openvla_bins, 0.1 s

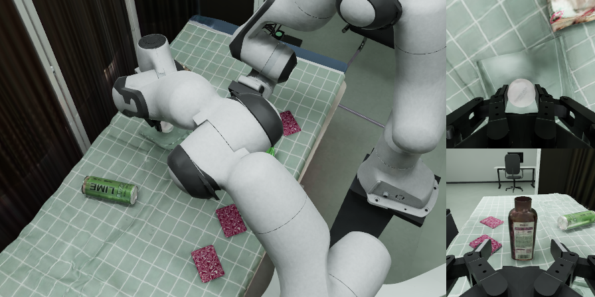R -3 -7 1286, -51 84 -20, -84 -45 30, 85. L -173 -77 1425, 0 57 82, 83 -46 32, 38. Camera 1183, 0 -56 -83

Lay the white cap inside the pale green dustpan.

128 128 128 128 128 128 255 128 129 130 128 128 128 25
